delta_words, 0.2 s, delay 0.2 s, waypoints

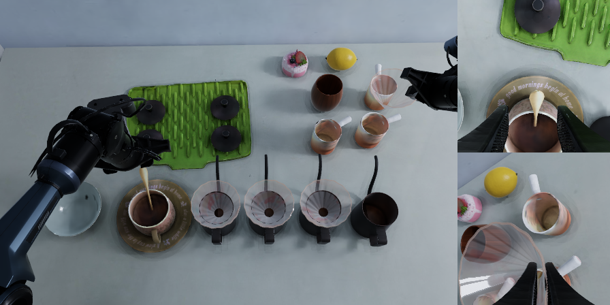R 356 697 477, -23 80 55, 86 43 -27, 6. L -218 700 332, -4 97 23, 98 0 18, 41. Camera 862, -4 90 44, 100 4 0

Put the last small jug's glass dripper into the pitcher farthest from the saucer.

R left 10 up 13 near 63 tipaway 3 cw 1 close 6 L right 1 tipaway 0 close 1
